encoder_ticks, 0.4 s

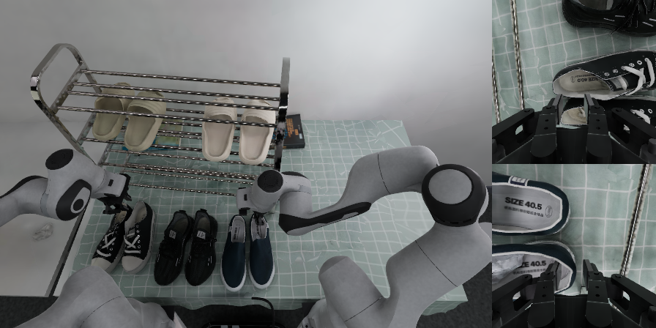R joints 118 -50 -98 -150 -84 134 -50, 365 -74 75, 15 9 -98, 99 2 15, 28. L joints -47 -46 71 -157 48 131 39, 372 392 173, 10 -13 -99, -98 17 -12, 28. Camera -84 -36 1091, 55 0 -83, -2 -100 -1
3393,1480,930,337,1090,3576,1481,28,1517,1522,2857,264,2589,3536,2489,28

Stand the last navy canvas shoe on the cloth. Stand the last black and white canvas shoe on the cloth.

3237,1488,1147,248,1164,3521,1486,28,1584,1462,2786,245,2568,3469,2502,28
